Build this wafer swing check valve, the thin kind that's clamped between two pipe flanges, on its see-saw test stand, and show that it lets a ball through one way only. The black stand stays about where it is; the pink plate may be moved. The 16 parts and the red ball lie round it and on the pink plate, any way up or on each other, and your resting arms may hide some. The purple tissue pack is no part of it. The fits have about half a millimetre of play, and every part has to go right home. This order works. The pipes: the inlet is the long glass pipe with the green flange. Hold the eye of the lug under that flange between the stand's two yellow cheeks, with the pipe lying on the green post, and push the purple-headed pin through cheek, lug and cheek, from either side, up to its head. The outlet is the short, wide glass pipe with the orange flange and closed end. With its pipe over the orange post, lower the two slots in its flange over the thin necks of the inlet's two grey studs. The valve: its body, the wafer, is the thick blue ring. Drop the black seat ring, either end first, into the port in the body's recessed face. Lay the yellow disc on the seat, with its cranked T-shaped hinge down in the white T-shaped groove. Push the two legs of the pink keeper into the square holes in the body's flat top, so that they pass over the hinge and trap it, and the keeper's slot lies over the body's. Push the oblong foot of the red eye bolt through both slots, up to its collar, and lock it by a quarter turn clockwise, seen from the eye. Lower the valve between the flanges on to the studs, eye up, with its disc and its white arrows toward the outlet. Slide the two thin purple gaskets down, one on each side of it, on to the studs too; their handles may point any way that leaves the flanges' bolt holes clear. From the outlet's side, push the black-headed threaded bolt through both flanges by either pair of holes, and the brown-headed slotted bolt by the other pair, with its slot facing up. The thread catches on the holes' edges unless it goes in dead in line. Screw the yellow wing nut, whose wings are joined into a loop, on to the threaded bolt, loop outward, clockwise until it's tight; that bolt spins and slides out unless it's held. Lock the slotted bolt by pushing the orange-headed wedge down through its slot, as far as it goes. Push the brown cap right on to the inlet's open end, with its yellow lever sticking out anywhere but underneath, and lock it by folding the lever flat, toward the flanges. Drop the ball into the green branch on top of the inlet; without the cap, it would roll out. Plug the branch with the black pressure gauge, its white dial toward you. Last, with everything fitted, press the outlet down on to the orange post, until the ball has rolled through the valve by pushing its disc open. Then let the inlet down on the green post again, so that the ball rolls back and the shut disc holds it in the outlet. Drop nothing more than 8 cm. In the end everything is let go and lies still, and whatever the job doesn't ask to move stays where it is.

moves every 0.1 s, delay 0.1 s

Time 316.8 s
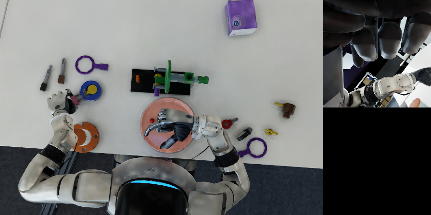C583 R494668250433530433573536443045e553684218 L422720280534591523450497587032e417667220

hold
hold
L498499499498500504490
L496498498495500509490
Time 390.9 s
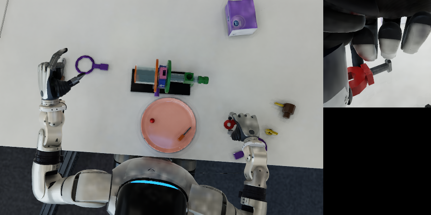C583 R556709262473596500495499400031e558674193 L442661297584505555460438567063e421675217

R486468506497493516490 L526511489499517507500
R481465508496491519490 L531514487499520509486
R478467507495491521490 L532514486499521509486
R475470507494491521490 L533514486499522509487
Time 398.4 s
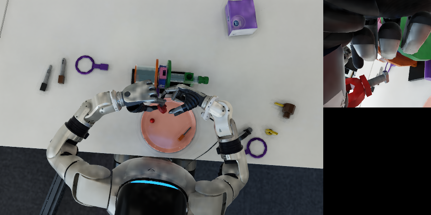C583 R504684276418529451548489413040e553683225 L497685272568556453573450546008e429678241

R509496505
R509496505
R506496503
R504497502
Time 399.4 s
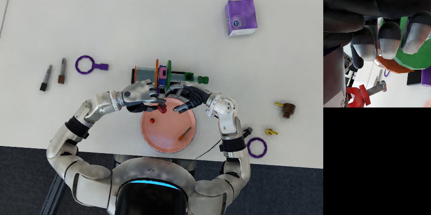C583 R507683278418528451548489413040e553682226 L497685272569555453573450546008e429678241

hold
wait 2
R502495499504505505500
R503490499507509511500
R503486498510512515500
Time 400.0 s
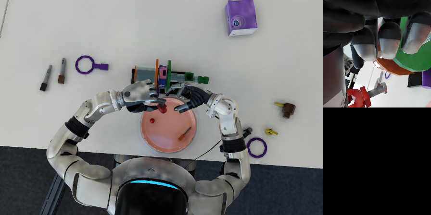C583 R507683278415526454545492411041e553683225 L497685272569555453573450546008e429678241

R503483499511512517500
R503483499511513517500
R503483499510514516500
R503485498509515516500
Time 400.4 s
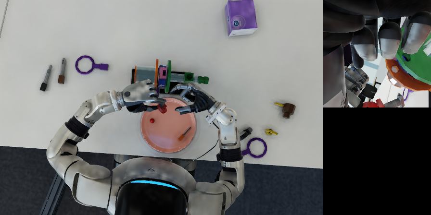C583 R510678278404511474528511405041e549687217 L497685272569555453573450546008e429678241

R503485498508515516500
R502485498507515516500
R502486498507515515500
R501487498506515515500
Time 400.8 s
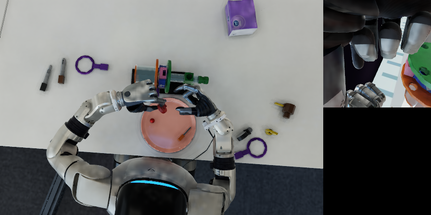C583 R512674278401496491508521403041e544690211 L497685272569555453573450546008e429678241

R501487497506515515500
R500488497505516514500 L501490507496494500495
R500488497505516514500 L502480514491488500495
R498493497503510508500 L502475520488483499495
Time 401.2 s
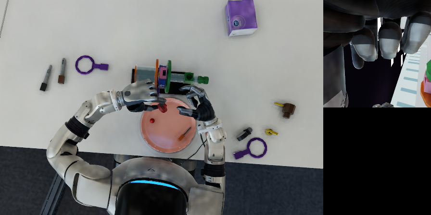C583 R514669277403477510483526405041e537693206 L497684273570554453571451550008e429678241

R495497497502503503500 L501477522488481499495
R494499497 L500481522487481500495
R494500497 L500483522487481500495
R494501497 L500486522487481500495
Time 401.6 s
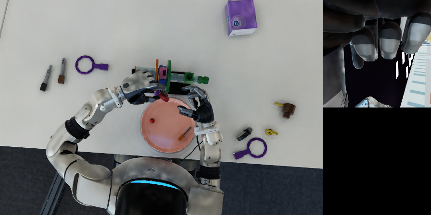C583 R515668277406472516476527407041e534693205 L498676279579547461558459570008e429677243

R494501497 L500489522487481500495
R495501498 L500492522487481500495
R497500499 L500494522487481500495
R498500499 L499496522487480500495
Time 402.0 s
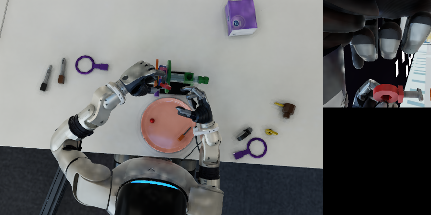C583 R514668277405472515477527407041e534693204 L500671286587541472542471586008e432676247

L499499522487480500495
L498501515491486500495
L498504514493488501495
L498504514494489501495
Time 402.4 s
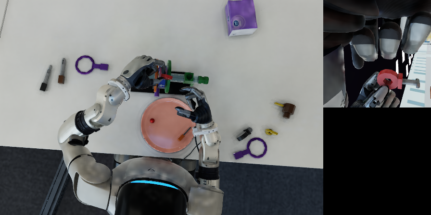C583 R513668277405472515477527406041e534693204 L500671292591537483525484596008e437676252

L499503515493488500495
L498503512495490501495
L497504509497493501495
L497506507499495501495
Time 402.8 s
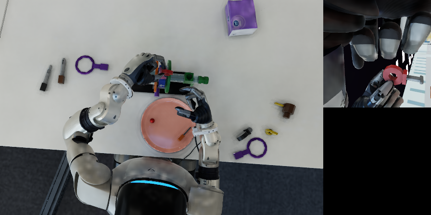C583 R513668277405472515477527407041e534693204 L501671295593536489515492599008e440676255

L498506507499495500495
L498507507499495500495
L498506507499495501495
L497504506500496501495
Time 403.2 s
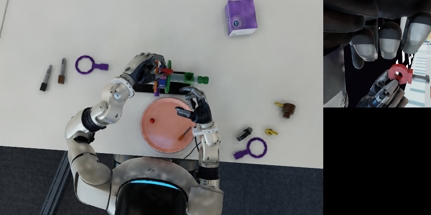C583 R513668277405472515477527407041e534693204 L501674296593535491511496599008e441677255

L497502505501497501495
L497500504502498501495
L498499504502498501495
L498499504502498501495
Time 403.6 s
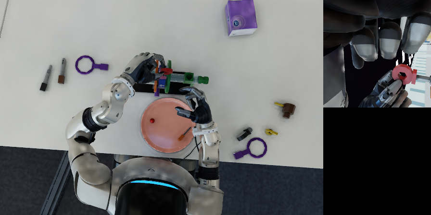C583 R513668277405472515477527407041e534693204 L501674296593535492510497599008e441677254

L498499504502498501495
L498499503
hold
hold
